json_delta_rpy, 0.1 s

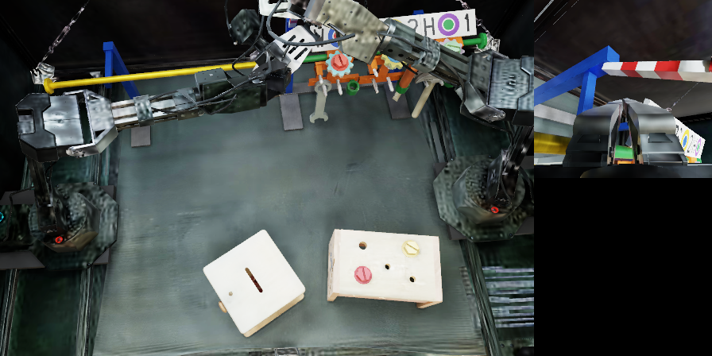R 292 -57 379, 75 5 -66, -6 100 2, 18. L 281 -76 278, 82 -44 -37, 5 -60 80, 0. Camera -309 23 1003, 37 -1 -93, -6 -100 -2

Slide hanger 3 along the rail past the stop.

{"right": {"grip": 0.00}, "left": {"position": {"x": 0.1, "y": 3.4, "z": 0.0}, "rotation": {"roll": -0.1, "pitch": -0.2, "yaw": 0.1}}}
